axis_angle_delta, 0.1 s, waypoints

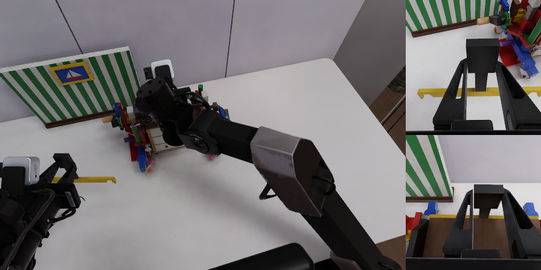R 509 2 171, 93 -1 -36, -1 -100 1, 28. L 340 234 186, 89 -24 -39, -26 -97 0, 28. Camera 58 25 663, 51 -13 -85, -26 -97 0

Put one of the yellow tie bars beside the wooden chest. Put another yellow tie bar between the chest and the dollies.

right position: -0.2 0.3 0.0; rotation: 0.06 -0.83 0.55 0.8; gripper: 0.0
left position: 0.0 -0.1 -0.1; rotation: -0.56 -0.66 0.51 0.5; gripper: 0.0
